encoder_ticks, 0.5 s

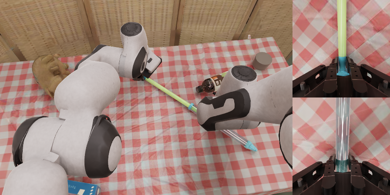R joints -8 21 1 -140 -1 160 85, 476 -304 24, -1 0 -100, -69 72 1, 26. L joints -15 62 -10 -67 5 137 69, 737 -50 23, 11 -13 -99, -69 71 -17, 18. Camera 131 19 891, 49 -7 -87, -13 -99 0
1957,2289,2063,458,2037,3872,3018,26,1880,2751,1937,1291,2110,3602,2828,18

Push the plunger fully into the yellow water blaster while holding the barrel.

1955,2274,2069,451,2034,3868,3002,0,1821,2646,1946,1109,2117,3676,2732,0
